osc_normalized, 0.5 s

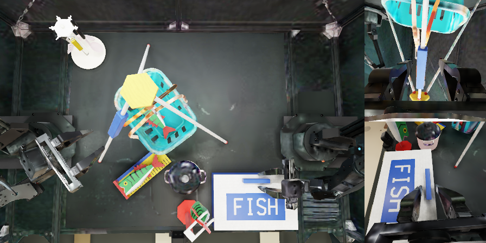R -131 -283 79, -3 74 -67, 100 5 1, 36. L 1 213 285, 55 -77 -32, 79 61 -10, 44. Camera -1 3 888, 9 -1 -100, 0 -100 1

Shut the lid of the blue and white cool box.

[0.062, 0.065, 0.334, 0.321, 0.015, -0.096, -0.19, 0.000, 0.000, 0.000, 0.000, 0.000, 0.000, -0.47]
